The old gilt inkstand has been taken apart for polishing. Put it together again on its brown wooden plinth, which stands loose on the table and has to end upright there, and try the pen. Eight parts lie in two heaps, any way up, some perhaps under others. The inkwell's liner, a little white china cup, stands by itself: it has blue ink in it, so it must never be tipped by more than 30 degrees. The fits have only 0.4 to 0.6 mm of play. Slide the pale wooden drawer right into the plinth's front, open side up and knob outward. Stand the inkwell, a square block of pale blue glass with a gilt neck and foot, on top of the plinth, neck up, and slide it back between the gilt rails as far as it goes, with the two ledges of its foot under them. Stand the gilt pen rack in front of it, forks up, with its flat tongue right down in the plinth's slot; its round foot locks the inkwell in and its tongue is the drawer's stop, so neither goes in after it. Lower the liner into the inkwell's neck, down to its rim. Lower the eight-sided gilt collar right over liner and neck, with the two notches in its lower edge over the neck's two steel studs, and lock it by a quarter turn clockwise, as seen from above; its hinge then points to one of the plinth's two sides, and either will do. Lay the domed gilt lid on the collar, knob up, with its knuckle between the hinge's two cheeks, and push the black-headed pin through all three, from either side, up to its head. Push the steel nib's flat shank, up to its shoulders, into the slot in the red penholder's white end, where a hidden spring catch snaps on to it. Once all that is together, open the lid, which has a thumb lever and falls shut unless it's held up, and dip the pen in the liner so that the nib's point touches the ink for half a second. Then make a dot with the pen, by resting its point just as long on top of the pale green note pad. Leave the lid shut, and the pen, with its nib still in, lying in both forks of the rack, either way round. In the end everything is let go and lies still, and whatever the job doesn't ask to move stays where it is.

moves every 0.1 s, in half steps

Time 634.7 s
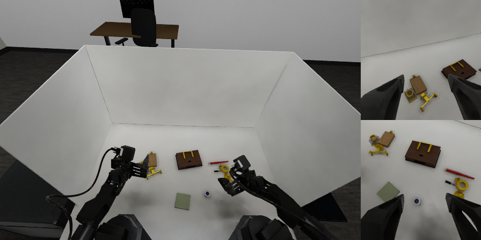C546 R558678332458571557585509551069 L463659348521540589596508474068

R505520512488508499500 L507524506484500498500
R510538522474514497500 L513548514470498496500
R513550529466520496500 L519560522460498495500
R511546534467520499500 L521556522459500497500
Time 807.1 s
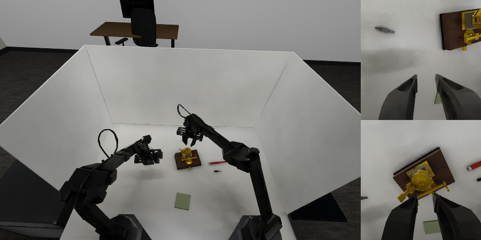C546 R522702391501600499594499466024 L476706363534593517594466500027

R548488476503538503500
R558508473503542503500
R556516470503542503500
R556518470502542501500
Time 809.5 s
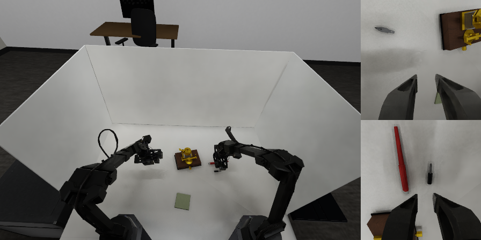C546 R565725371499600503507503400024 L476706363534593517594466500027

R509530482494504498500
R509526482494504498500
R509522484494504498500
R507518483
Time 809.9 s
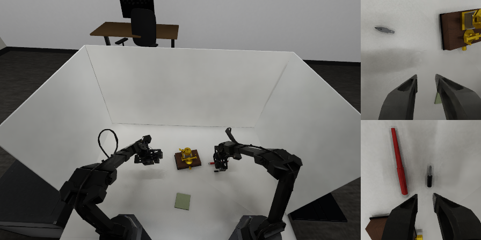C546 R565727370499600503506503400024 L476706363534593517594466500027

R507516483
R507514483
R507514483
R503512488
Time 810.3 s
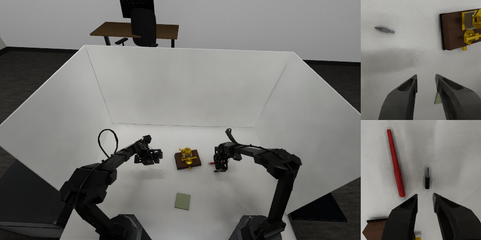C546 R566728369499600501505501400024 L476706363534593517594466500027

R502508492
R501504496
hold
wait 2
R499516498
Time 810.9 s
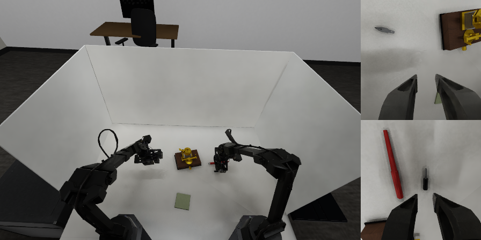C546 R566729368499600501505501400024 L476706363534593517594466500027

R501528496501502498500
R501532498
R500524500
R500520500
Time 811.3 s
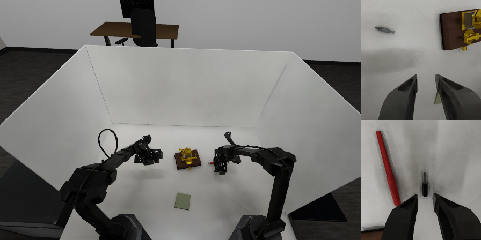C546 R566734368500600501503501400024 L476706363534593517594466500027

R499518502
R500516500
R499516502
R499516502
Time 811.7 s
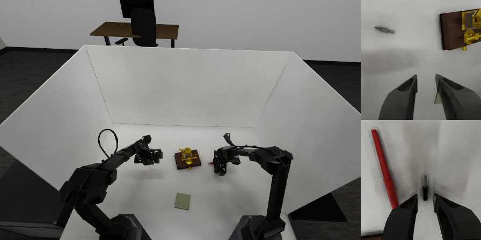C546 R566737368500600501503501400024 L476706363534593517594466500027

R500514500
R499508502
hold
hold
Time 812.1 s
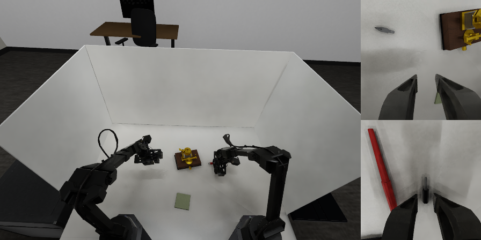C546 R566738368500600501503501400024 L476706363534593517594466500027

hold
hold
R499498502500500500475
R499498502500500500475
R500500500500500500488
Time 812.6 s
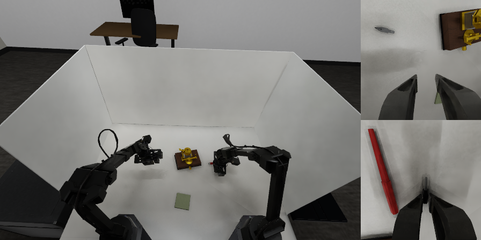C546 R566738368500600501503501400009 L476706363534593517594466500027

R499500502500502500491
R499498502500500500491
R499500502500500500491
R498474501
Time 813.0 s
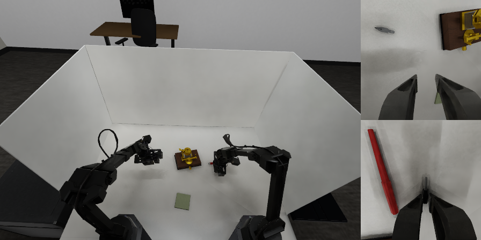C546 R567738368500600500503500400009 L476706363534593517594466500027

R498450501
R496426505
R495416509
R493440509
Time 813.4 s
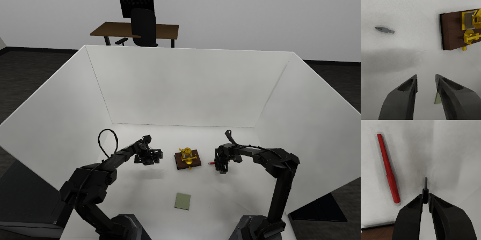C546 R567729367501600499502499400009 L476706363534593517594466500027

R493466509
R494484507
R493486509
R493486509
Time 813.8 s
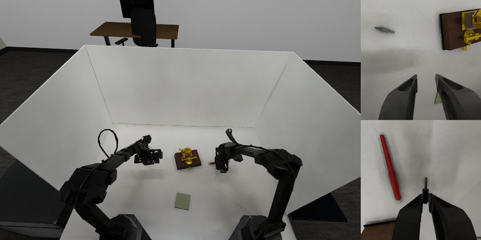C546 R567727367501600499502499400009 L476706363534593517594466500027

R493486509
R495490505
R495494503
hold
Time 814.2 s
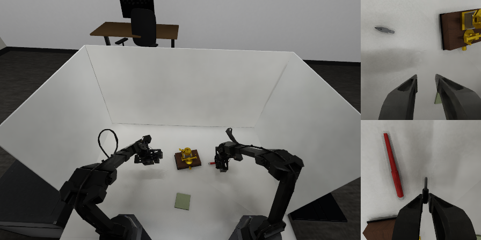C546 R566726368500600500502500400009 L476706363534593517594466500027

hold
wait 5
R485486502500484500491
R468472503500466500491
R457468504500458500491
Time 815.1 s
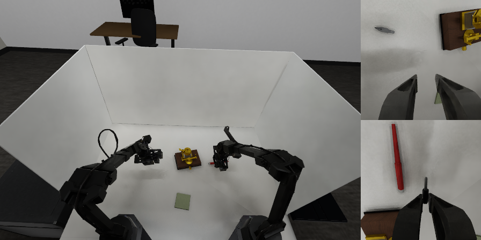C546 R563723369500600500516500401009 L476706363534593517594466500027

R453470503500456500491
R456474502500456500491
R455474504500458500491
R455476504502458501491
